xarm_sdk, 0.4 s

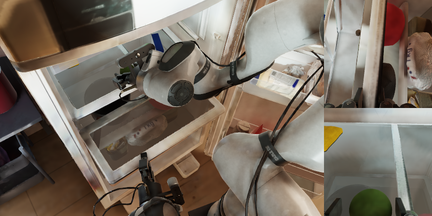R 549 -100 27, 80 23 -56, 28 -96 1, 73. L 285 -74 -122, 96 -17 -22, -25 -13 -96, 24. Camera -104 8 808, 51 -18 -84, -34 -94 0
right.set_servo_cartesian([549.2, -99.9, 26.7, 178.5, -56.2, 17.7])
right.set_gripper_position(695)
left.set_servo_cartesian([284.8, -73.6, -122.2, -103.1, -9.8, -97.9])
left.set_gripper_position(229)

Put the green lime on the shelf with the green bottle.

right.set_servo_cartesian([531.4, -103.1, 45.2, 178.0, -58.4, 13.9])
right.set_gripper_position(686)
left.set_servo_cartesian([284.9, -73.6, -122.2, -103.1, -9.9, -97.8])
left.set_gripper_position(0)
